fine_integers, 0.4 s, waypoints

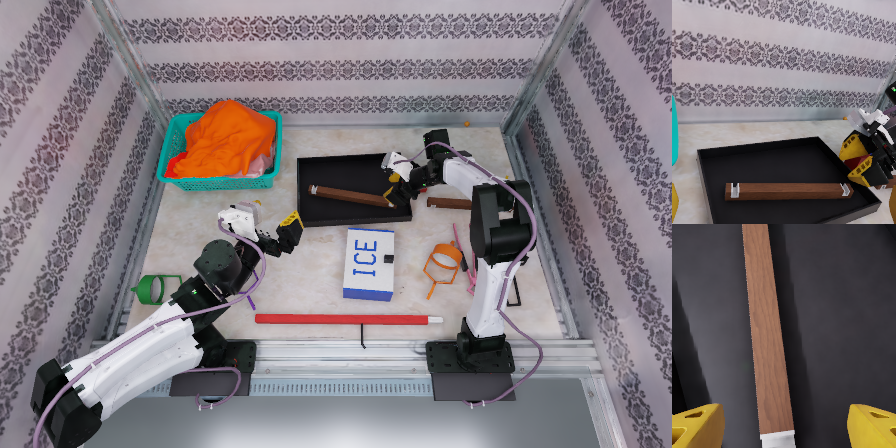R 445 -142 86, 24 64 -72, 94 -33 3, 53. L 253 136 275, 91 -42 -3, -41 -88 23, 93. Camera -164 -4 945, 50 2 -87, 0 -100 -2
44488,-14152,8563,-21000,-15142,-8648,5263,25281,13639,27452,19632,-1999,18092,9300

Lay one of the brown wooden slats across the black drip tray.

44300,-13111,7929,-19632,-15925,-8025,5170,25214,13599,27341,19588,-2025,18065,9300
